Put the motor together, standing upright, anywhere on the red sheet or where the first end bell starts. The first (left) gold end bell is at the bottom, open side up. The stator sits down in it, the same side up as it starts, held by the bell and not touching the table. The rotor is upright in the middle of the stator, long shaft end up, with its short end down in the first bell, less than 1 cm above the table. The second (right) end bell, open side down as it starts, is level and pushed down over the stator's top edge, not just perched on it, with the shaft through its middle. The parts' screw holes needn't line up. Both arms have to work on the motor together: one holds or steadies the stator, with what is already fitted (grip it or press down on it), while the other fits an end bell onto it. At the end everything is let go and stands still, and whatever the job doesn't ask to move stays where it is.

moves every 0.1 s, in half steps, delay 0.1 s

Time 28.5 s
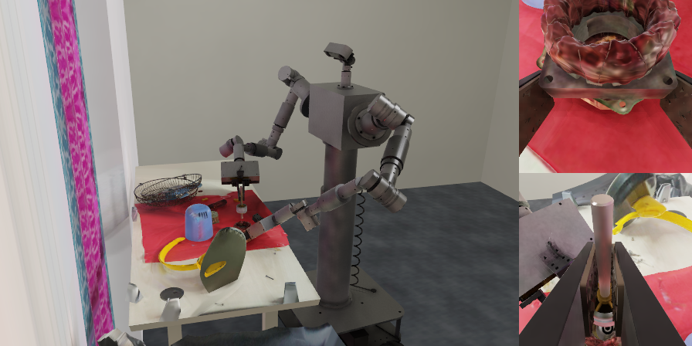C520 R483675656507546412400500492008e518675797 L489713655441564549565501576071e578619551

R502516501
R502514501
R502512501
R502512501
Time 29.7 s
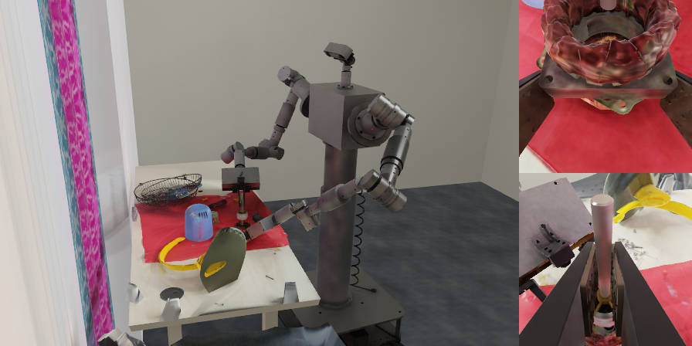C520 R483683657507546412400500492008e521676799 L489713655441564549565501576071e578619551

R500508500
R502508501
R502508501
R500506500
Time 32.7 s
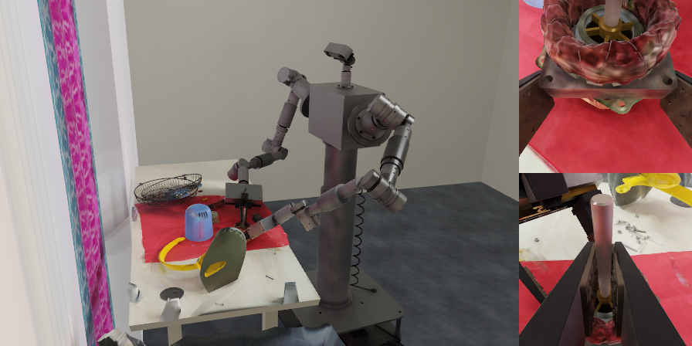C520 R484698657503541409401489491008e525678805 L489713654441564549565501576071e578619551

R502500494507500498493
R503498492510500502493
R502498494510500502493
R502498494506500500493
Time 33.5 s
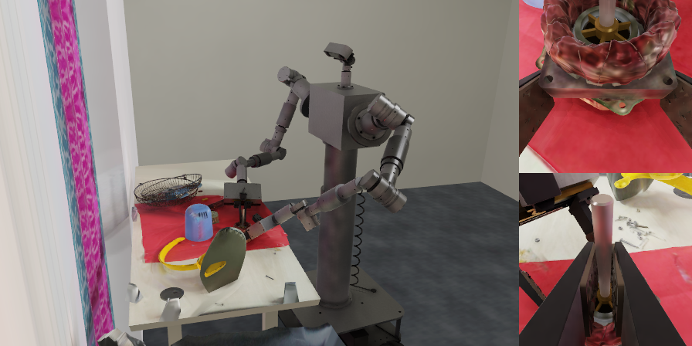C520 R483698656506547412400496491008e523677802 L489713654441564549564501577071e578619551

R493502502498500489493
R495502502499500491493
hold
hold
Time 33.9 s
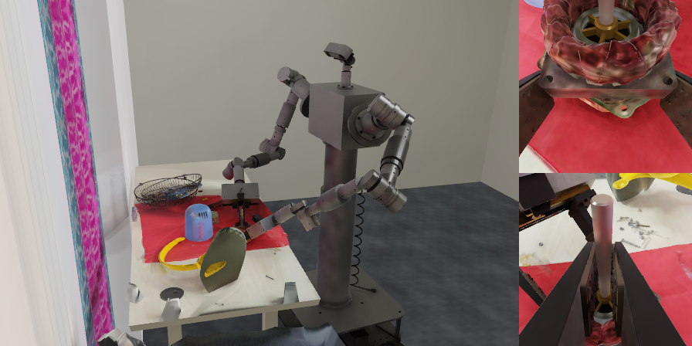C520 R483698656508546411400500491008e522677802 L489713654441564549564500577071e578619551

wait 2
R500500500500502500517
R500500500500502500517
R500500500500500500507
hold
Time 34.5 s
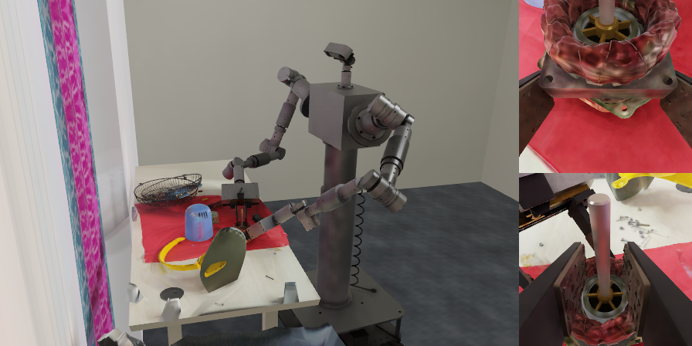C520 R483698657508546411400501492024e522677802 L489713654441564549564501577071e578619551

hold
hold
R499492508500500500540
R499486519500500500540
R498482523500500500536
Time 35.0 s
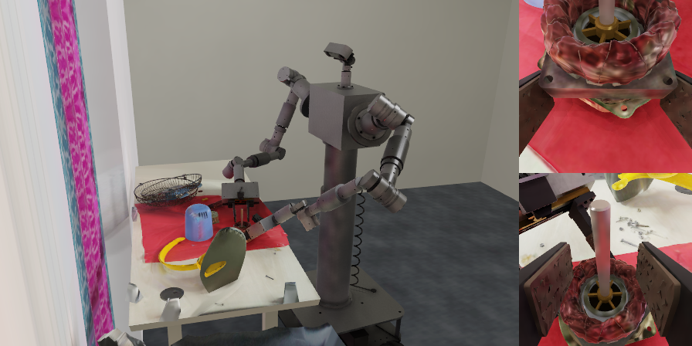C520 R483697658508546411400501492064e522677803 L489713654441564549564501577071e578619551

R496482522500500500515
R498484518
R498486518
R499484521
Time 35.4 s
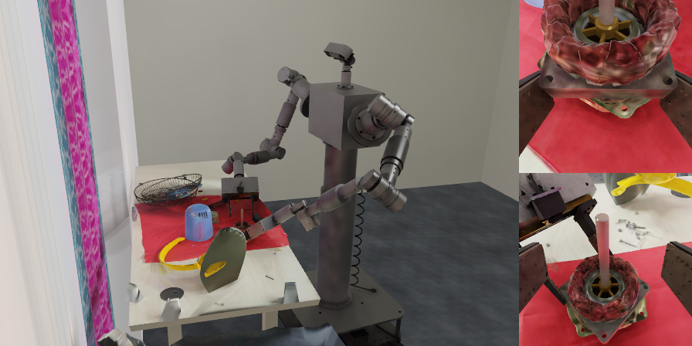C520 R482693662508545411400501492078e522677806 L489713654441564549564501577071e578619551

R496484522
R496484522
R498484518
R499492508
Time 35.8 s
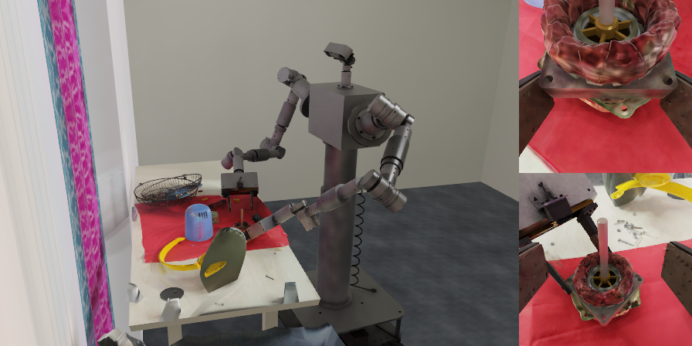C520 R482689666508545411400501492078e522677809 L489713654441564549564501577071e578619551

hold
hold
hold
R484514522505498504500e487498512
R438548571520494516500e456494539
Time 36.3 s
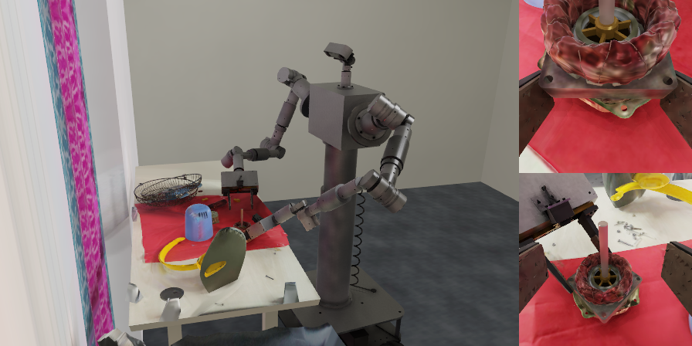C520 R479692671508549413400498490078e518676814 L489713654441564549564501577071e578619551

R384576630535492526500e424484568
R356578667542492530500e412472585
R366558664539492527500e420468579
R408530613526496516500e447474553
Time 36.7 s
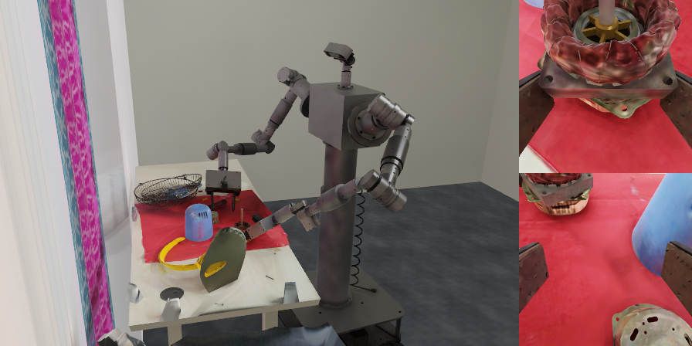C520 R455705699502570429403484482078e508674823 L489713654441564549564501577071e578619551

R459508549511500506500e477488523
R493500508
hold
hold
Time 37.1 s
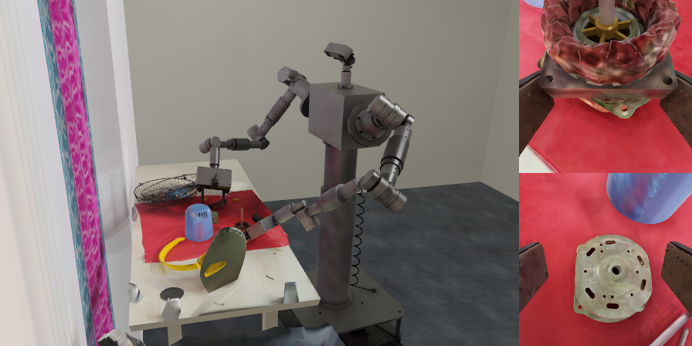C520 R450706705500573432403483482078e503671828 L489713654441564549564501577071e578619551

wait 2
R499510497500498500500
R496522494
R495526492500496500500
R496524494
R494520498
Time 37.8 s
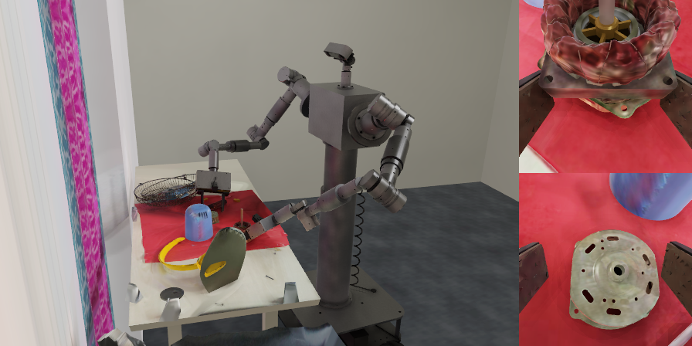C520 R449711704502573432404483479078e502671827 L489713654441564549564501577071e578619551

R490512498
R486506497
R487500495
R486498497
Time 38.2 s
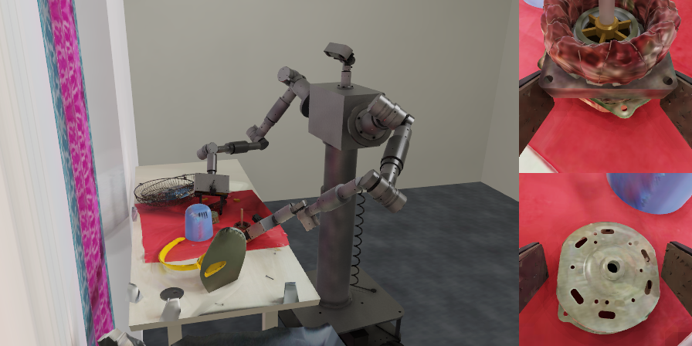C520 R447713703502574432404483479078e501671826 L489713654441564549564501577071e578619551

R492502499503500492500
R494506498503500486500
R496506499504500484500
R496506499504500484500
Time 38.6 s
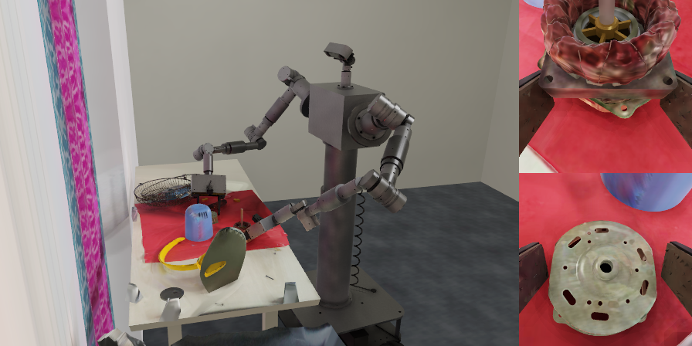C520 R446714703507574434403491479078e498670823 L489713654441564549564501577071e578619551

R497506497503500486500
R498508499503500486500
R500514500501500492500
R503518499
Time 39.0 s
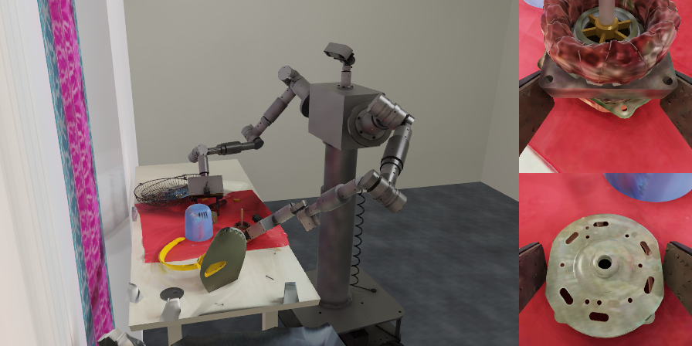C520 R445716703514575435402500479078e496668820 L489713654441564549564501577071e578619551

R503512499500500500460
R500504500500500500460
R499500502500502500460
R499500502500500500460
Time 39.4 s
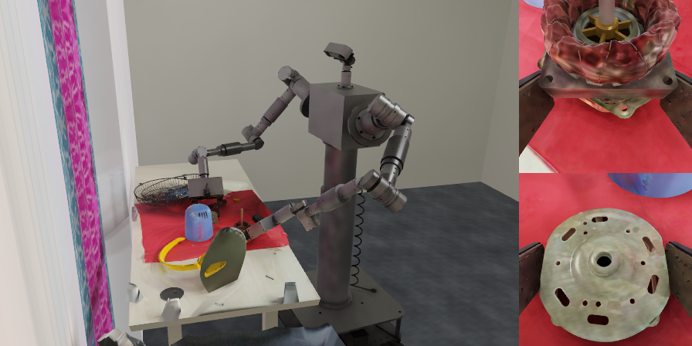C520 R446717703514574434402500479077e496669819 L489713654441564549564501577071e578619551

R500502500500500500460
R500488500
R502476501
R504472501
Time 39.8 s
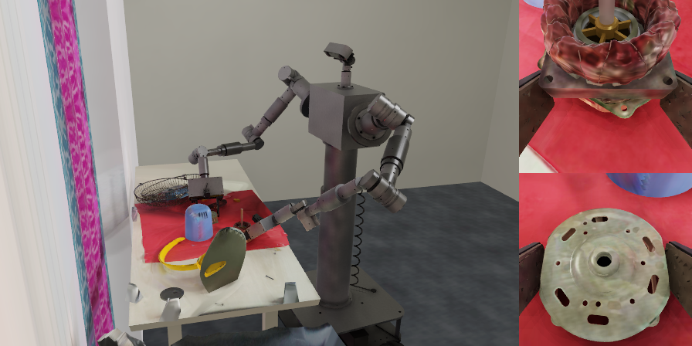C520 R446715703514574435402500479077e496669820 L489713654441564549564501577071e578619551

R504472501
R502480501
R502480501
R502474501
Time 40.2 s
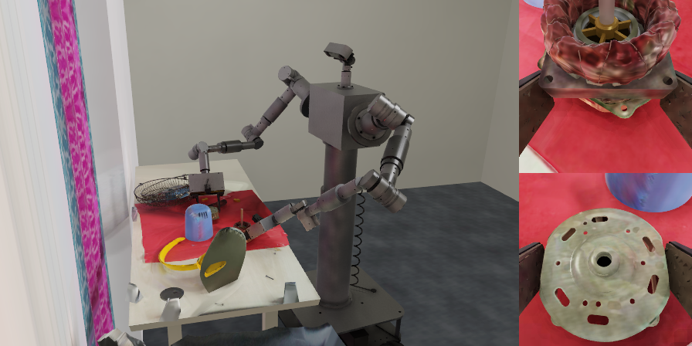C520 R447710703514574435402500479077e495668820 L489713654441564549564501577071e578619551

R502470501
R502470501
R502478501
R500492500
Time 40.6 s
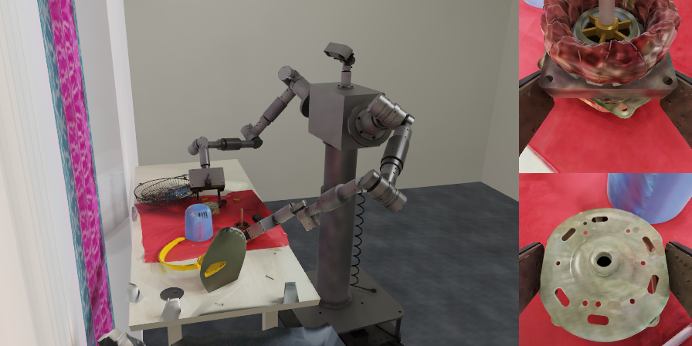C520 R447705703514574435402500479077e494667820 L489713654441564549564501577071e578619551

hold
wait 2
R535468462500494500490e498500471
R613398390501482498490e498496408
R670344349498476499490e501488362
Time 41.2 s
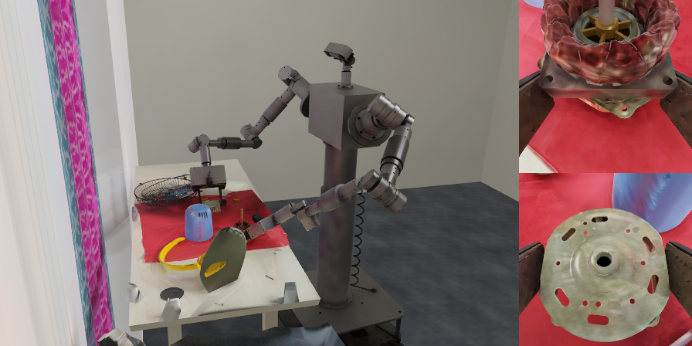C520 R457696694518575436403502475077e494667814 L489713654441564549564501577071e578619551

R646366385497480503490e508486386
R566442454499490502490e506492449
R512490490
hold
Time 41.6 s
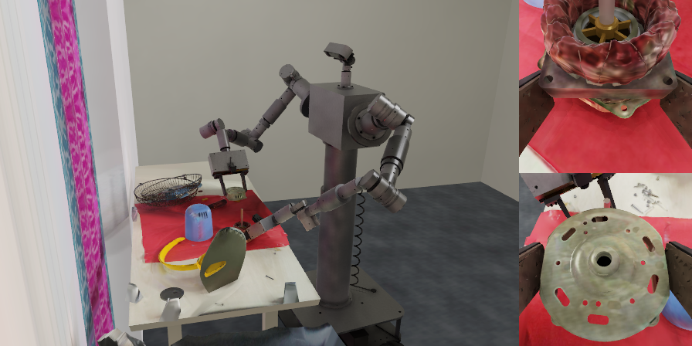C520 R475680679523574437406501466077e494665798 L489713654441564549564501577071e578619551

hold
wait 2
R506500489496500499490
R510504478492500499490
R511504474491500497490
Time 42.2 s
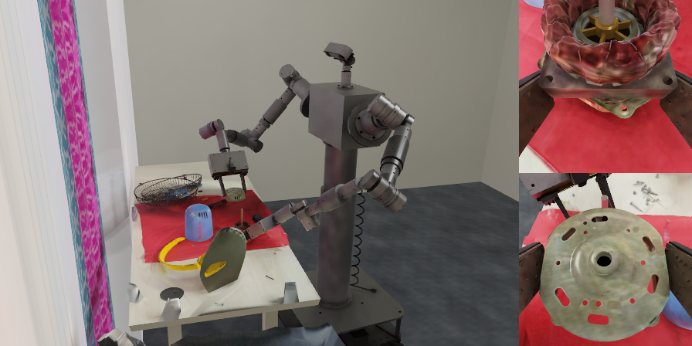C520 R476680676524572435406500466077e496666798 L489713654441564549564501577071e578619551

R511506474489500496490
R512506473489500496490
R511506474491500497490
R510504474491500497490
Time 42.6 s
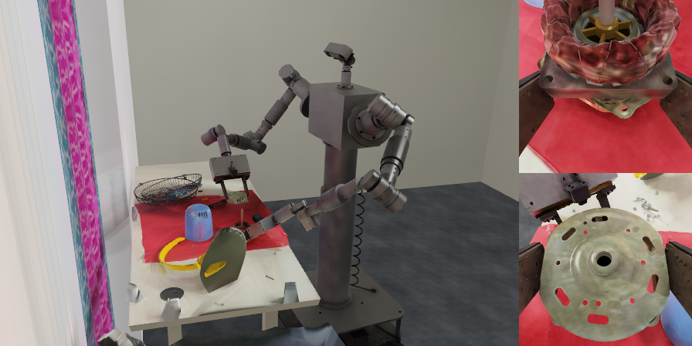C520 R479681671525566430406500466077e499668797 L489713654441564549564501577071e578619551

R505502485494500498490
R507504486492500497490
R507508481491500497490
R509508482491500495490
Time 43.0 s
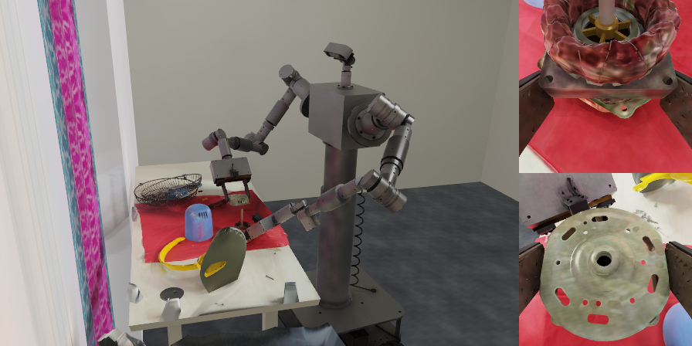C520 R480682667527562426406500466077e502669796 L489713654441564549564501577071e578619551

R508506484491500497490
R505506485492500497490
R505508485492500497490
R505506487492500497490
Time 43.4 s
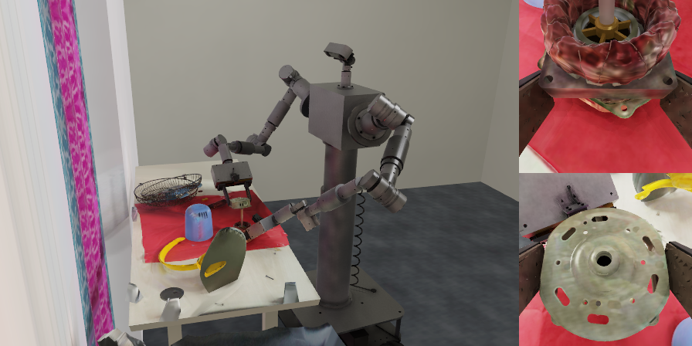C520 R481683664528556422406500466077e505670796 L489713654441564549564501577071e578619551

R505504491
R503504492
R503506492
R503506492
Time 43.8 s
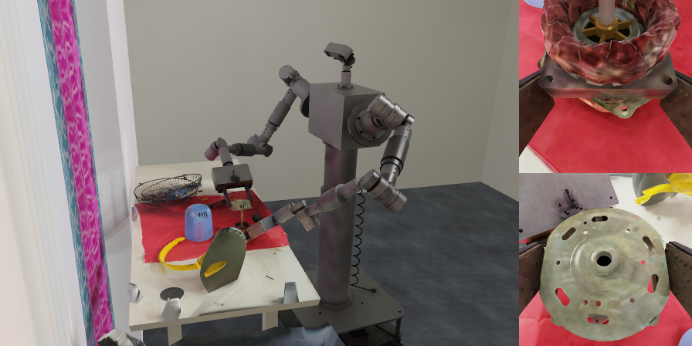C520 R482684662528555422406500466077e506670795 L489713654441564549564501577071e578619551

R503504492
R505504493
R505504493
R502504494
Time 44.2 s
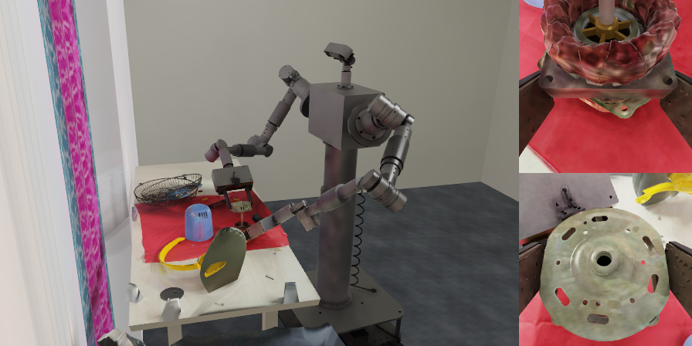C520 R482686661528556422406501466077e507670794 L489713654441564549564501577071e578619551

R502504494
R503506492
R503506492
R502504494
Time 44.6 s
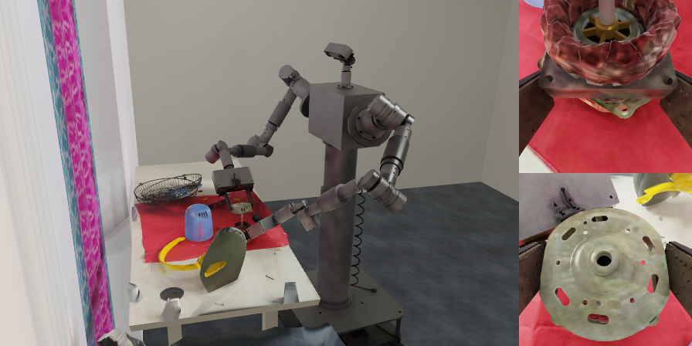C520 R483686660528555422406500466077e507670793 L489713654441564549564501577071e578619551

R502504494
R502504494
R501502496
hold
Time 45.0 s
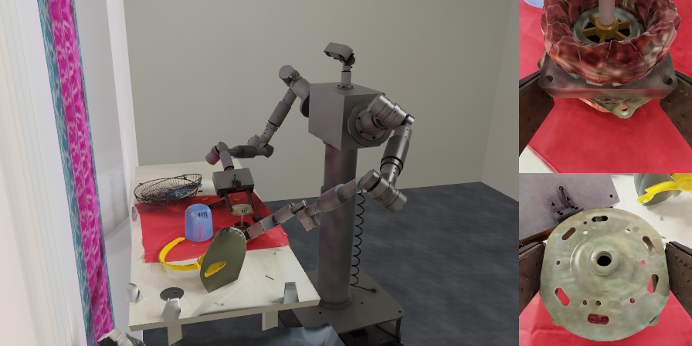C520 R483687659528556422406501466077e507670793 L489713654441564549564501577071e578619551

hold
hold
R501504498
R501508496
R500510494
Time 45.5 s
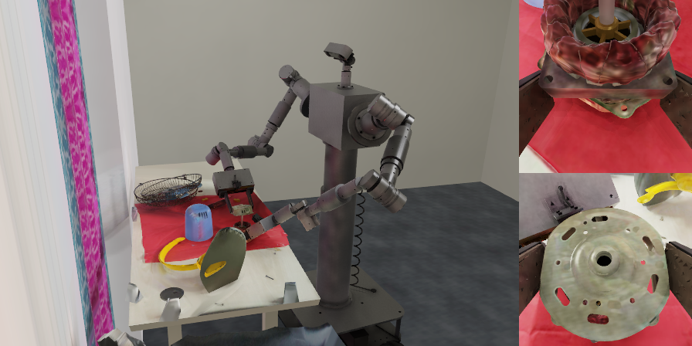C520 R483688658528555422406500466077e507670793 L489713654441564549564501577071e578619551

R500510494
R501508496
R501506496
R502504494
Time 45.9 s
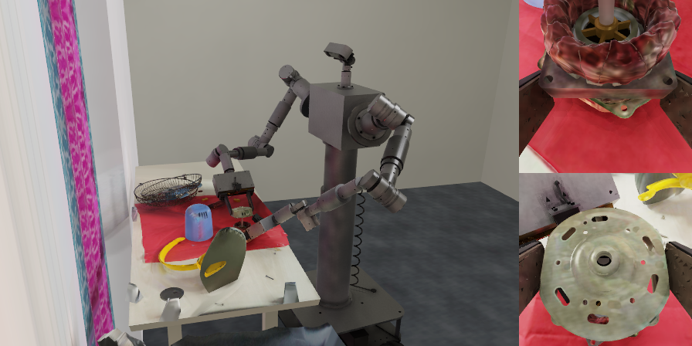C520 R483689658528555422406500466077e508670792 L489713654441564549564501577071e578619551

R503504492
R503504492
R501502496
R499504502506500502490
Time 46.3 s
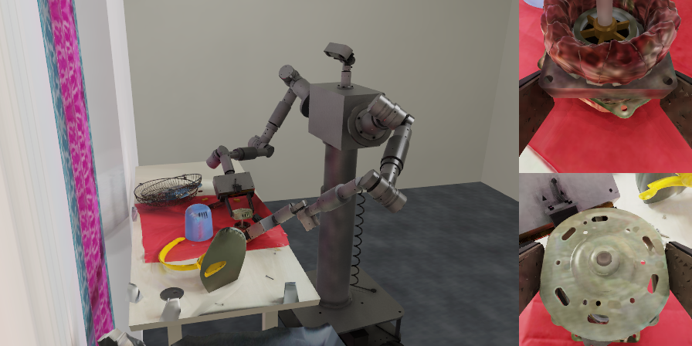C520 R484691656528556422406500466077e507669791 L489713654441564549564500577071e578619551

R498506506511500504490
R496504505513500505490
R494506504513500505490
R497504503511500504490
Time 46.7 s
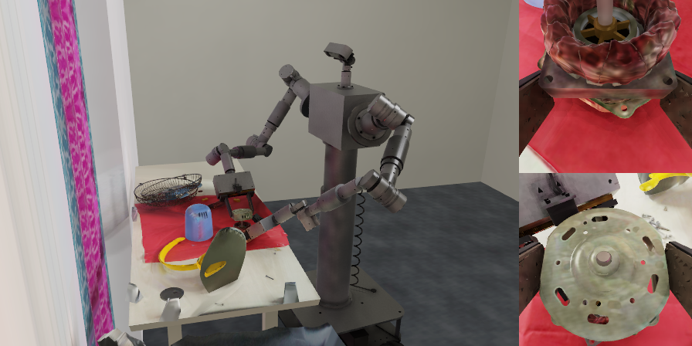C520 R483691657526563427406500466077e505668790 L489713654441564549564500577071e578619551

hold
hold
hold
hold
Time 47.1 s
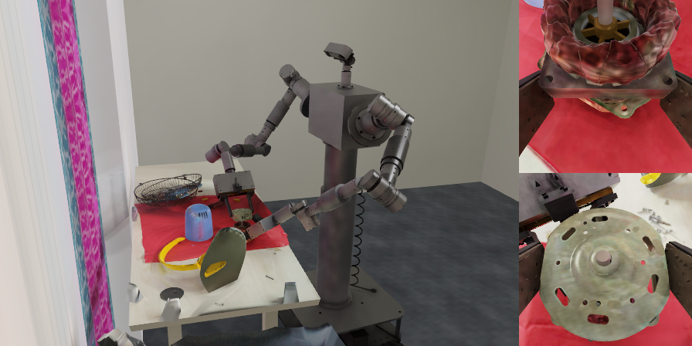C520 R483691657526565428406500466077e503667788 L489713654441564549564500577071e578619551

R501514504513500505490
R500524506526500510490
R499516502520500509490
R501512498507500505490
R503518499
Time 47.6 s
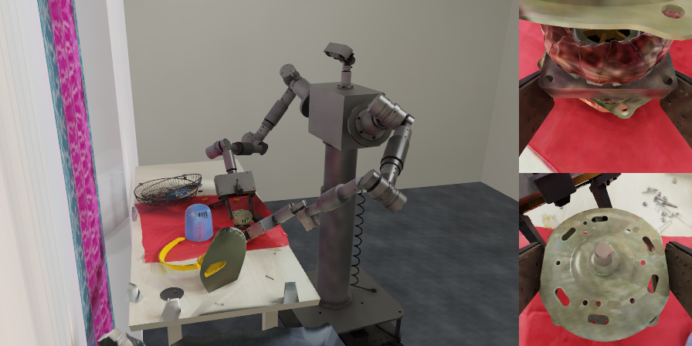C520 R483695658522574437406500466077e501665786 L489713654441564549564500577071e578619551

R504518499
R504516499
R503514499
R503512499
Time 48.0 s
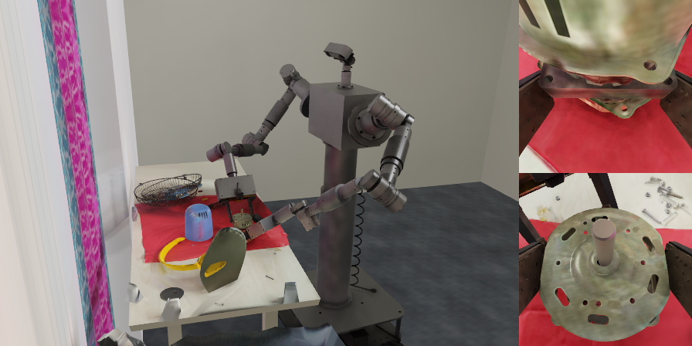C520 R483699658522575437406500467077e502666786 L489713654441564549564500577071e578619551

R503512499
R500512500
R500510500
R500510500
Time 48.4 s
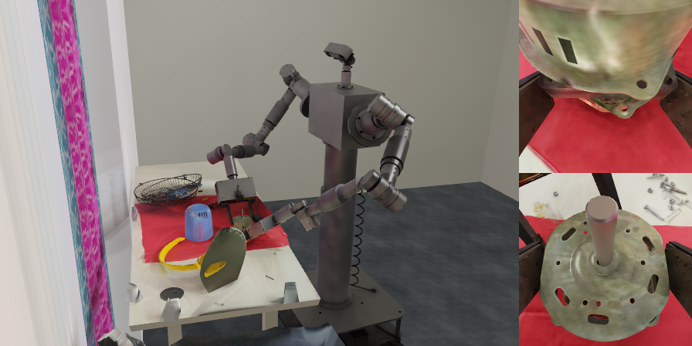C520 R483702658522575437406500467077e502666787 L489713654441564549564500577071e578619551

R500508500
R500508500
R500508500
R503508499
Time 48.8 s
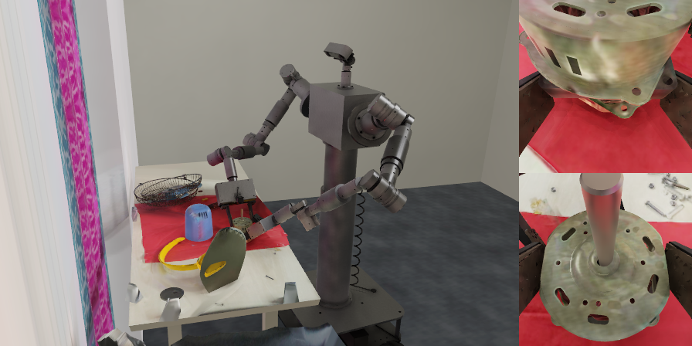C520 R483703658522575437406500467077e503666787 L489713654441564549564500577071e578619551

R503508499
R502508501
R500508500
R500508500
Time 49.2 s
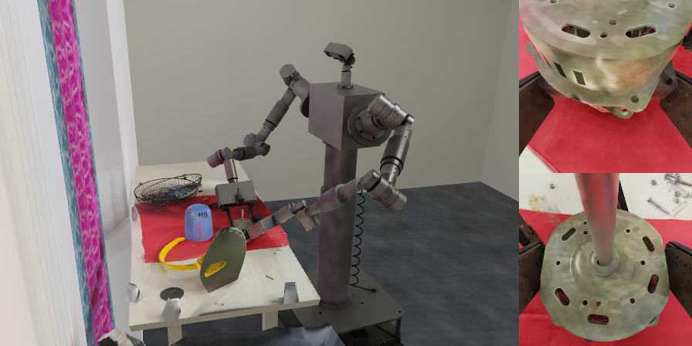C520 R484705658522575437406500467077e503666787 L489713654441564549564500577071e578619551

R500508500
R500506500
hold
hold
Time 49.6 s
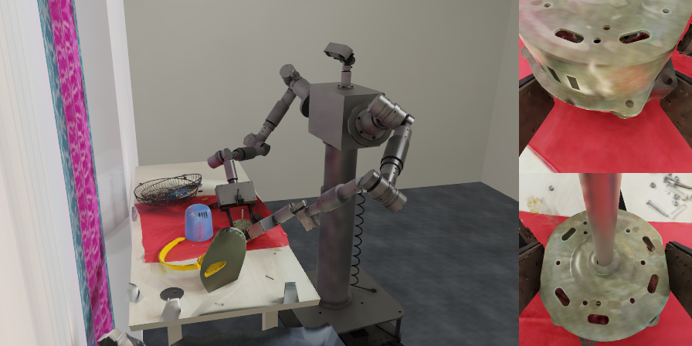C520 R484705657522574436406499467077e503667787 L489713654441564549564500577071e578619551

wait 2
R494500504
R488498509
R491498507500500500514
R497500503
hold
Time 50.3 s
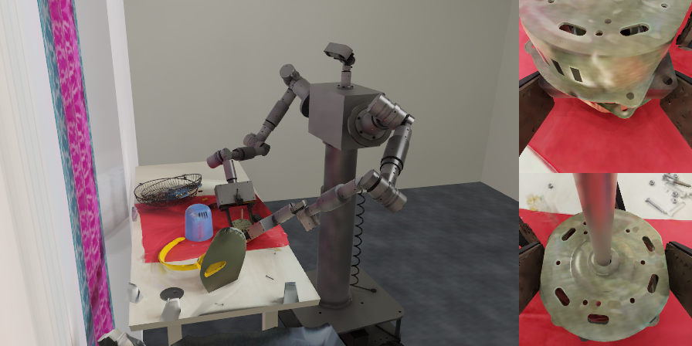C520 R483705658522574437406500467081e503667787 L489713654441564549564501577071e578619551

hold
hold
hold
hold
R500490500 L502500501500500500514
